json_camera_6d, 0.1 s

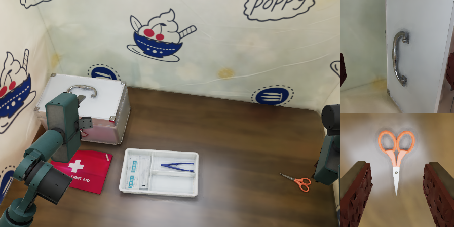R 422 163 885, 0 58 82, -46 72 -51, 29. L -242 -10 845, 13 -41 90, -6 90 42, 60. Camera 924, 0 -58 -82
{"right": {"position": [0.422, 0.163, 0.885], "rotation": [0.886, 0.378, -0.268, -0.464, 0.725, -0.509], "gripper": 0.029}, "left": {"position": [-0.242, -0.010, 0.845], "rotation": [0.989, 0.114, -0.094, -0.064, 0.904, 0.423], "gripper": 0.060}}

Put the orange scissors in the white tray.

{"right": {"position": [0.427, 0.165, 0.884], "rotation": [0.883, 0.381, -0.275, -0.470, 0.726, -0.502], "gripper": 0.030}, "left": {"position": [-0.245, -0.008, 0.847], "rotation": [0.989, 0.116, -0.090, -0.067, 0.905, 0.421], "gripper": 0.060}}
